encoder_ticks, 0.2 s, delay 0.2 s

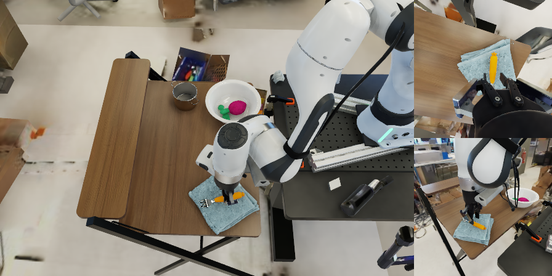R joints 23 34 4 -119 -8 154 16, 513 272 62, 0 0 -100, -29 96 -1, 45. Camera 546 689 1057, 3 -53 -85, -100 -6 0
2309,2438,2096,692,1958,3800,2229,45

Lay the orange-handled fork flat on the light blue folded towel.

2289,2287,2125,660,1985,3678,2211,88
